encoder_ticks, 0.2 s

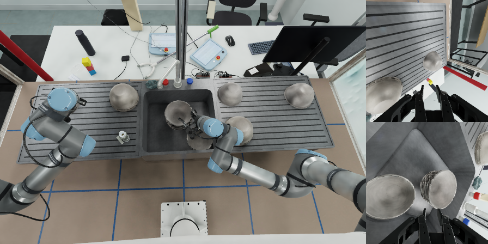R joints 36 -50 99 -77 90 -57, 576 -74 209, 51 18 -84, 70 49 52, 36. L joints -69 -113 -123 -67 -94 165, 612 530 423, 48 42 -77, 19 81 55, 36. Camera 164 29 1186, 37 -3 -93, -3 -100 2
2455,1476,3172,1171,3075,1404,36,1264,767,647,1282,976,3921,36

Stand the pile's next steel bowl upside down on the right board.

2421,1496,3155,1195,3074,1504,36,1264,767,647,1282,976,3921,36
